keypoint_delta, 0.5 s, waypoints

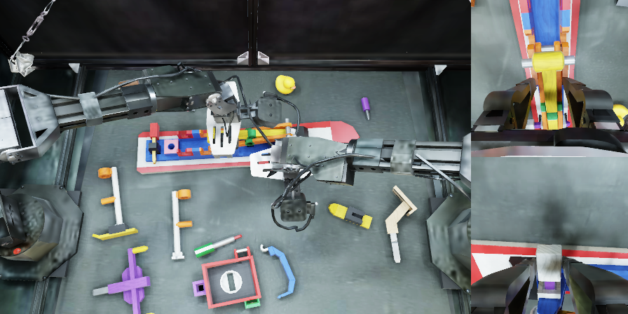R 82 798 277, 6 97 22, -100 7 -3, 23. L -44 775 333, 14 99 2, 2 -2 100, 35. Camera 849, -4 94 35, 100 4 0

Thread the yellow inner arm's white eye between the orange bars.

R508497516485503494507501490 L503502495495501502493499494
